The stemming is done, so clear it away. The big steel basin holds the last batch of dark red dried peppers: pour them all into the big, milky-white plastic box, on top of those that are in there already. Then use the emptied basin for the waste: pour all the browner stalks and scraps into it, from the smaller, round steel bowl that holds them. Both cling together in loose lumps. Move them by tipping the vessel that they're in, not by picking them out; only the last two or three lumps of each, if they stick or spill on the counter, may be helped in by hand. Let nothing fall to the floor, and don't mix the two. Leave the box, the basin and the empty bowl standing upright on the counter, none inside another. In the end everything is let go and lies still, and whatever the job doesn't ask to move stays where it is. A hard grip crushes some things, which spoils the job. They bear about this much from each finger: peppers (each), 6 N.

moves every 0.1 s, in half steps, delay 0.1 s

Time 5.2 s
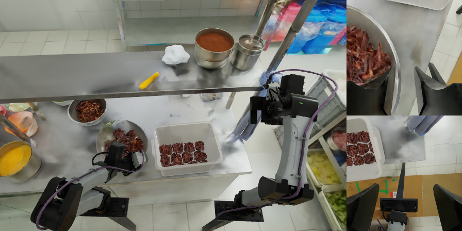C555 R596668364499586550600502498087 L465752348555574538539517409030

L500486494
L496502491493498502500
L494512486489498503500
L494512486489498503500
L494512486489498503500
L494512486489498503500
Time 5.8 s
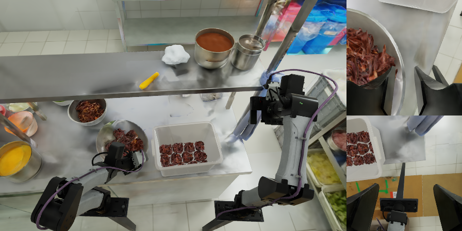C555 R596668364499586550600502498087 L466749349556572541539520410030

L493510488489498503500
L496506491491498502500
hold
hold
hold
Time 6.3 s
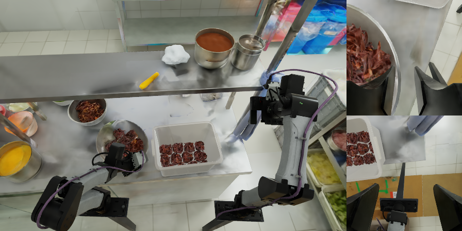C555 R596668364499586550600502498087 L465751347555574538539517409030

hold
hold
hold
hold
L498502514504498499500
L499506525509498496500
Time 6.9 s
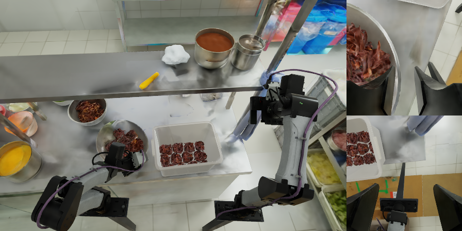C555 R596668364499586550600502498087 L465751347555575537539516409030

L498512527511498497500
L500512527514500496500
L502512528516502496500
L503516526516502496500
L501516523516502496500
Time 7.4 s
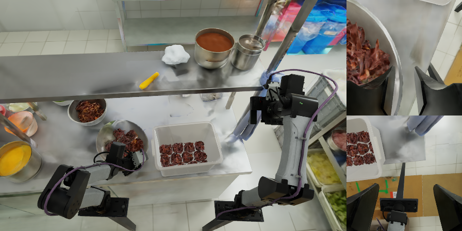C555 R596668364499586550600502498087 L464756349554576536541513410030

L500514521516502496500
L501510517516502496500
L502502515516504496500
L502502515515504498500
L500506513513504498500
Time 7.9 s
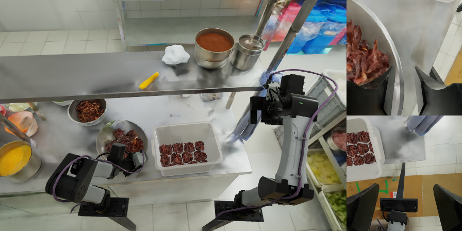C555 R596668364499586550600502498087 L464759350554575537542514410030

L499510510513504500500
L498508508513504500500
L500502508513504500500
L498500506511504499500
L498498506511504499500
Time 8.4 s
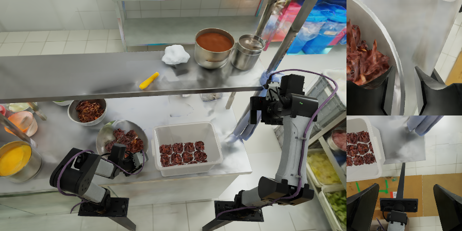C555 R596668364499586550600502498087 L464761350554576537542514410030

L498498506511504499500
L500498506511504499500
L500498506511504499500
L500496506511504499500
L500496506509502498500
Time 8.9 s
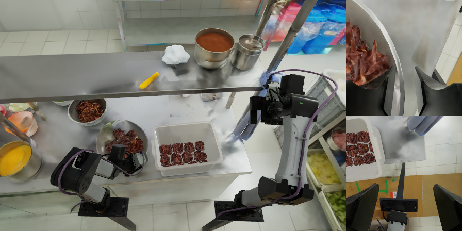C555 R596668364499586550600502498087 L464761350555575538541516410030

L500496506506502500500
L502496507
L501496504
hold
hold
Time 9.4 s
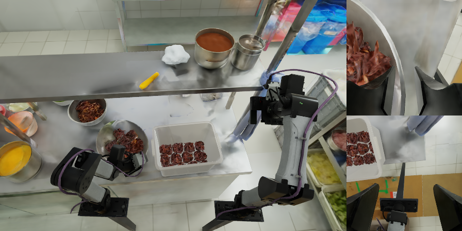C555 R596668364499586550600502498087 L464761351555573539540518410030

hold
L499498502500498500470
L499498502500498500470
L503500497498500499486
L502502492494500498493
L502502492494500498493
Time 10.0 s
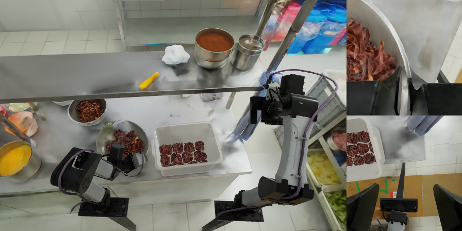C555 R596668364499586550600502498087 L463760352555573541540520411008

L502502492494500498493
L502482492495500496493
L498460493497498495493
L499436496500498492493
L501422504505498491494
L501396517514496489494
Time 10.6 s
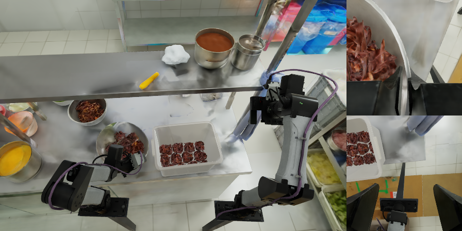C555 R596668364499586550600502498087 L463755347557573537542514410007

L501372532522496490494
L504390545525498493494
L503416553528500498493
L504436564533504501493
L504440570537504501493
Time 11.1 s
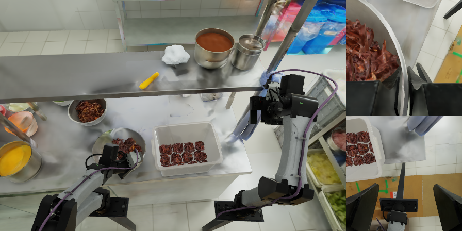C555 R596668364499586550600502498087 L463747342558574534545506411008

L504440570537502501493
L506440573537502501493
L506442571538502499493
L506444571538502499493
L505448568538502499492
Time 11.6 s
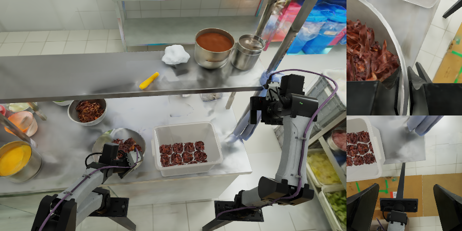C555 R596668364499586550600502498087 L462745343558574535546506411008

L505456560535504500492
L506464552532504499491
L505470545527502500490
L506472543527502500490
L506472543525502499490
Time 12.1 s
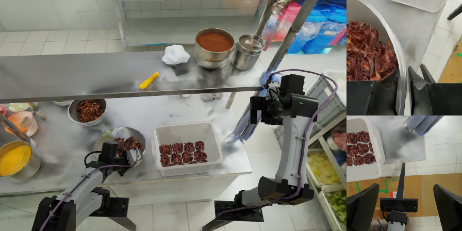C555 R596668364499586550600502498087 L462743345558572537545510411010

L507472542523502499490
L506476537521500498490
L506478531518500497490
L506480529518500497490
L507480527516500496490
